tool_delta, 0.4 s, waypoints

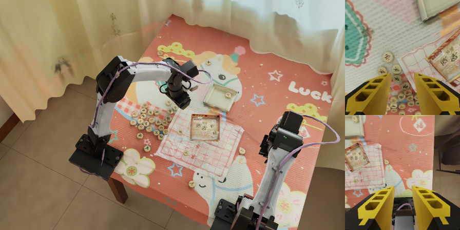R 339 997 453, 15 94 29, 89 0 -45, 34. L 27 1164 772, 14 99 7, 65 -4 -76, 44. Camera 1223, 0 85 52, 100 0 0

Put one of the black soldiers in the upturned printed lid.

R500500500500500500499 L471482496503494492501
